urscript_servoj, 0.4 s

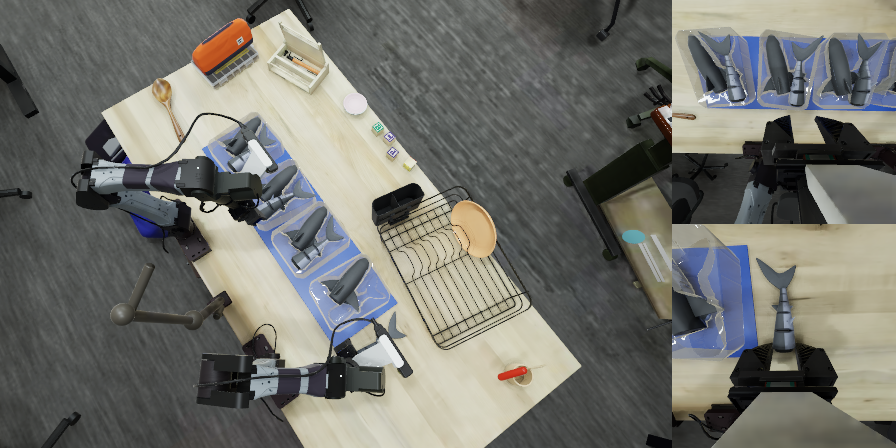R joints -37 74 36 -36 -12 -34, 219 -363 30, 33 1 -94, -1 -100 -1, 47. L joints -34 68 63 -72 -9 -33, 208 143 164, 28 1 -96, 0 -100 -1, 57. Camera 180 -306 1258, 16 24 -96, 82 -57 0
servoj([-0.6471, 1.2841, 0.6200, -0.6355, -0.2082, -0.5991]) # right
rq_move(126) # right
servoj([-0.5967, 1.1823, 1.1081, -1.2580, -0.1645, -0.5682]) # left
rq_move(99) # left

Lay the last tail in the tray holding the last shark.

servoj([-0.6474, 1.1864, 0.9690, -1.0684, -0.2085, -0.5997]) # right
rq_move(246) # right
rq_move(100) # left
